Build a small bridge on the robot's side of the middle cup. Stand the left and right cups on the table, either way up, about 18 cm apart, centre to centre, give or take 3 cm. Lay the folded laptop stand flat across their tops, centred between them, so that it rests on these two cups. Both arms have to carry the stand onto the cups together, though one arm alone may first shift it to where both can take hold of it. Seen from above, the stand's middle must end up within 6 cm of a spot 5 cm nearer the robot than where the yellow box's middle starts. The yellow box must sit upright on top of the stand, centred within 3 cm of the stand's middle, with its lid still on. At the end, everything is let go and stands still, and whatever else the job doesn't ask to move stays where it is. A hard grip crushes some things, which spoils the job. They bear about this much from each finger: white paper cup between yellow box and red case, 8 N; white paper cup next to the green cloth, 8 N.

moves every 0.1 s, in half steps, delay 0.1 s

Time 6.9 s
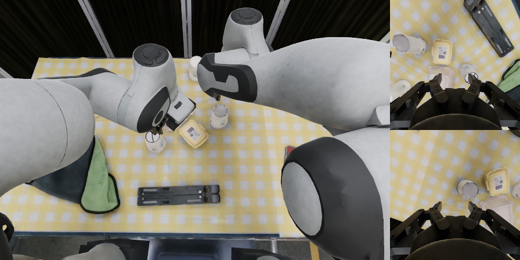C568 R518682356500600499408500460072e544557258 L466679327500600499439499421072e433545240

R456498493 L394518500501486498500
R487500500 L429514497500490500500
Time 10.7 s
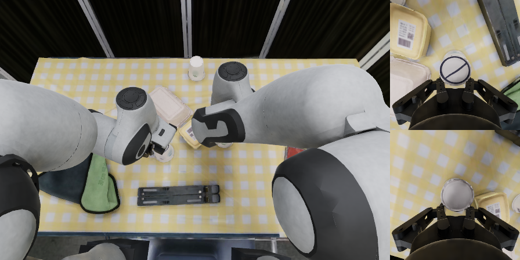C568 R519701329501600499409500459045e542555254 L461702313500600499455499410046e435549250

R525498413 L544496458500486500500
R525498413501496503500 L543496462502488501500
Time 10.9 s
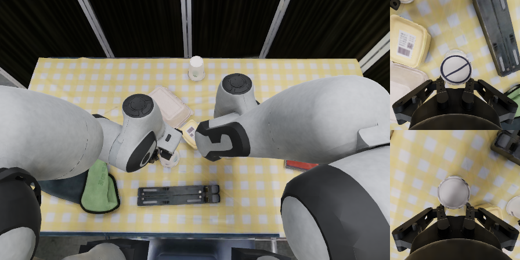C568 R522701320501600499409500458045e543552249 L466702309500600499460499408046e437548248

R522496423 L539498467502490501500
R519498431 L537498470500490500500
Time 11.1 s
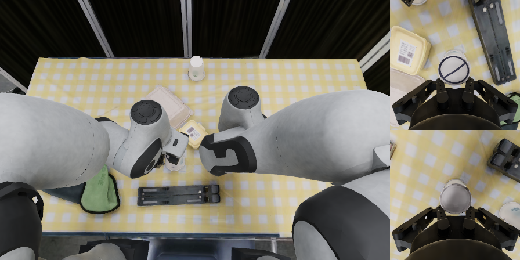C568 R523701314500600500410500457045e544550245 L470702306500600500463499407046e438548247

R514498452 L526498479500492500500
R509498467 L517498487
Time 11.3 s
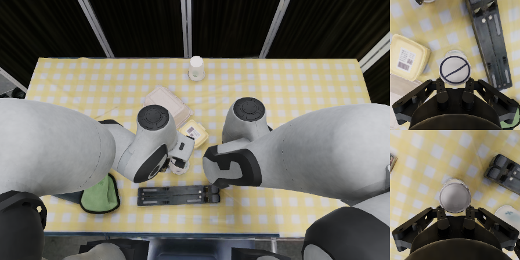C568 R526701306500600500410500457045e544548241 L474702303500600499467499406046e439548246

R504498489 L504498493
hold
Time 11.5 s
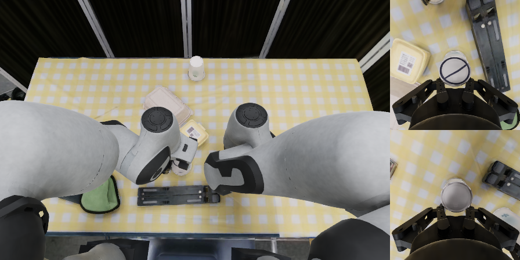C568 R526701305500600500410500457045e544548240 L475702302499600499467499406046e439548246

hold
hold
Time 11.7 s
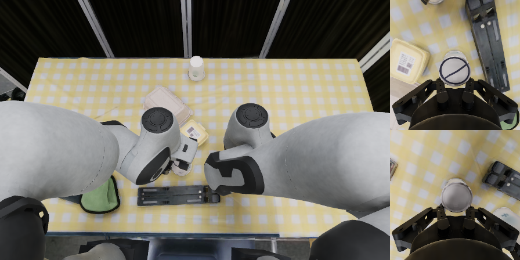C568 R526701305500600500410500457045e545547240 L475702302499600499467499406046e439548246

hold
hold
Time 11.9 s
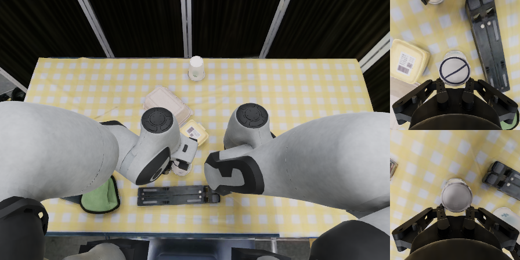C568 R526701305500600500410500457045e545547240 L475702302500600500467499406046e439548246

hold
hold
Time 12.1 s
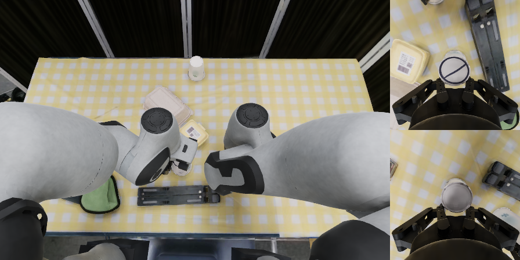C568 R526701305500600500410500457045e545547240 L475701302500600500467500406046e439548246

hold
R499488502 L496488501500498500500
R498476506 L493476502
R497440509 L487440500
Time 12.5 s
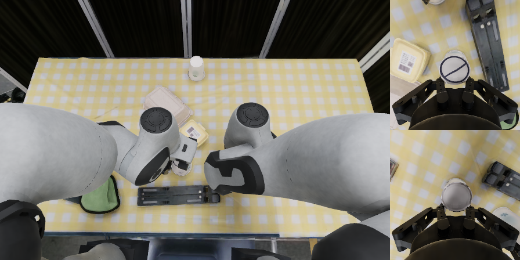C568 R526699305500600500410500457045e545546237 L474699303500600500468500405046e438546243

R496416511 L488414498
R492400497500488500532 L490384492500498500500
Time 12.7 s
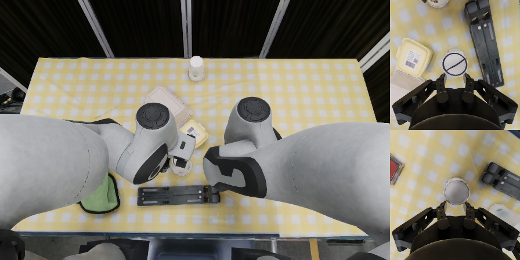C568 R526690307500600500410500457045e545544229 L473690303500600500468500405046e434544233

R487406481498478499532 L493372489
R477440456498460499530 L495372484498496499500
